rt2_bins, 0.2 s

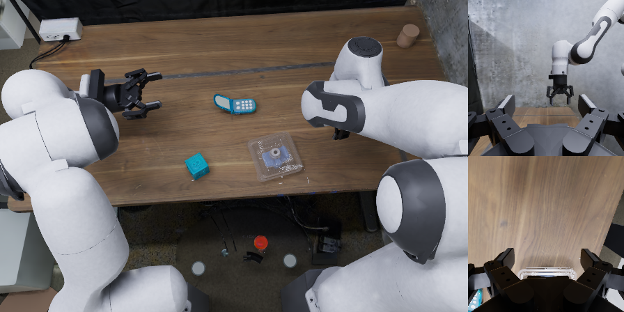R 450 -274 155, -1 0 -100, -98 -21 1, 85. L 528 197 271, 0 -98 21, -100 0 0, 82. Camera -40 21 1085, 40 -1 -91, -7 -100 -2

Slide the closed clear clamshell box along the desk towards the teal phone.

1 128 128 128 128 128 128 0 128 128 128 128 128 128 10
